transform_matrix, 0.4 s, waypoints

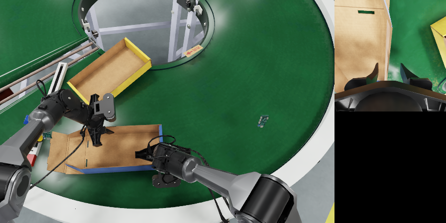R 302 -32 31, 42 1 -91, 5 -100 2, 8. L 379 139 61, 13 -45 -89, 99 13 8, 39. Camera -2 2 850, 48 -6 -88, -2 -100 5
right matrix: 0.907 0.047 0.419 0.302 0.049 -0.999 0.005 -0.032 0.419 0.016 -0.908 0.031; gripper: 0.008
left matrix: -0.074 0.989 0.130 0.379 0.886 0.125 -0.446 0.139 -0.457 0.082 -0.886 0.061; gripper: 0.039

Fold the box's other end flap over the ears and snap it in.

right matrix: 0.908 0.047 0.416 0.291 0.063 -0.998 -0.025 -0.054 0.413 0.049 -0.909 0.028; gripper: 0.000
left matrix: -0.092 0.983 0.161 0.376 0.875 0.157 -0.458 0.167 -0.475 0.099 -0.874 0.098; gripper: 0.040
